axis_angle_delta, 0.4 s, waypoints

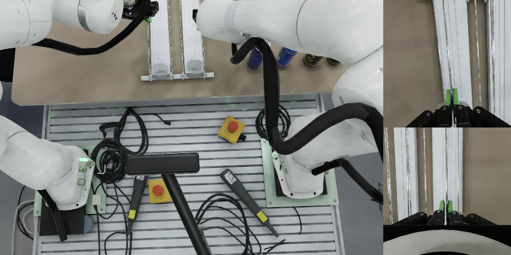R 418 -87 76, 21 40 -89, -1 -91 -40, 4. L 453 89 76, 17 -26 -95, 0 -97 26, 4. Camera -142 -24 992, 23 -2 -97, -5 -100 1

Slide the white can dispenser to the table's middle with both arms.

right position: 0.1 -0.2 0.1; rotation: 0.20 -0.87 -0.45 0.6; gripper: 0.0
left position: 0.1 -0.1 0.2; rotation: -0.09 -0.03 -1.00 0.3; gripper: 0.0
